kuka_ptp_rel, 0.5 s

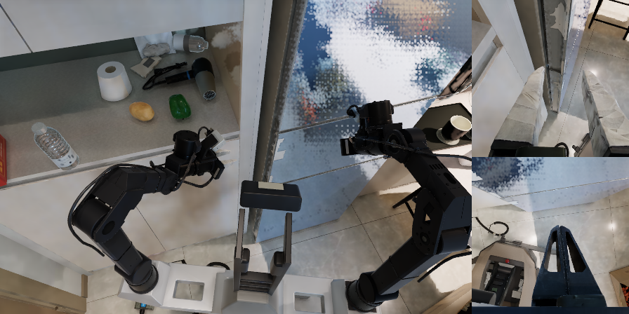R joints 13 94 -86 45 -3 1, 353 -256 417, 57 10 -82, 20 -98 2, 0. L joints -27 90 -39 -25 -19 14, 315 95 371, 56 -69 -46, -78 -62 -3, 35. Camera -172 42 1098, 56 4 -83, 8 -100 1

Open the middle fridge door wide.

R: PTP_REL {A1 0.22, A2 8.09, A3 -13.78, A4 8.97, A5 1.00, A6 -0.08}
L: PTP_REL {A1 -2.99, A2 23.79, A3 -31.98, A4 14.02, A5 -8.99, A6 6.25}
